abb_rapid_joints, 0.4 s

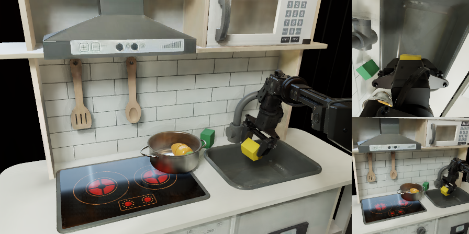R joints -22 14 -9 6 76 59, 357 -127 108, 19 6 -98, -97 -13 -20, 42. Camera -100 289 416, 84 -39 -38, -41 -91 3
MoveAbsJ [-22.1,13.6,-8.5,6.1,76.0,59.1], vmax, fine, tool0;
g_MoveTo 42.2;

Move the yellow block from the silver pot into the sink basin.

MoveAbsJ [-23.5,19.1,-1.3,5.3,67.1,57.5], vmax, fine, tool0;
g_MoveTo 25.3;
